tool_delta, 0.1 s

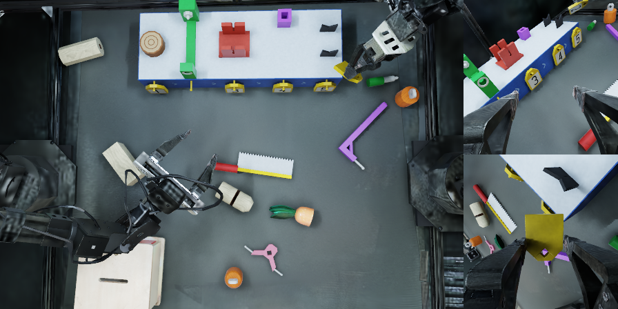R 197 742 227, -57 77 -30, 63 64 44, 41. L -104 727 76, 61 23 76, 71 26 -65, 61. Camera 868, -6 99 8, 100 6 0

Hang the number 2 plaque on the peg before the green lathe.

R476444526525497532490 L520562523485511532501
